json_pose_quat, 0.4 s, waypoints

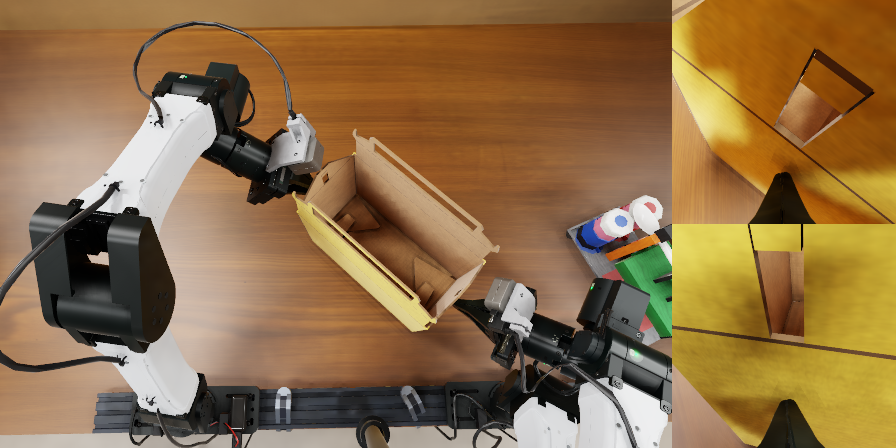R 143 -152 152, 46 78 -43, 86 -51 -1, 0. L 320 57 160, -21 -78 -59, -98 15 15, 0. Camera 61 29 791, 31 -1 -95, -2 -100 0
{"right": {"position": [0.143, -0.152, 0.152], "rotation": [0.265, -0.737, -0.417, -0.462], "gripper": 0.000}, "left": {"position": [0.320, 0.057, 0.160], "rotation": [0.382, 0.606, -0.656, 0.239], "gripper": 0.000}}

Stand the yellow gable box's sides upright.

{"right": {"position": [0.147, -0.151, 0.167], "rotation": [0.279, -0.718, -0.411, -0.488]}, "left": {"position": [0.308, 0.046, 0.152], "rotation": [0.430, 0.601, -0.634, 0.227]}}
